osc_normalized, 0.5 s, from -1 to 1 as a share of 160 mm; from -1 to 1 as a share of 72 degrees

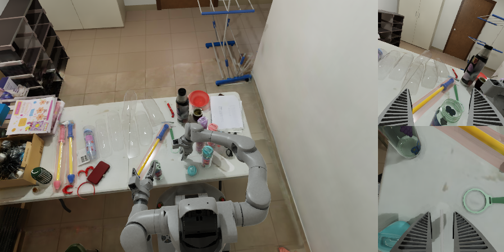R 498 47 49, -3 21 -98, 99 14 0, 44. L 355 260 260, 93 1 -36, 14 -93 33, 119. Camera -167 40 1472, 53 -3 -84, -8 -100 -1

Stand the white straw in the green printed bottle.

[-0.002, 0.013, -0.042, -0.004, 0.000, 0.001, 0.40, 0.000, 0.000, 0.000, 0.000, 0.000, 0.000, -0.98]
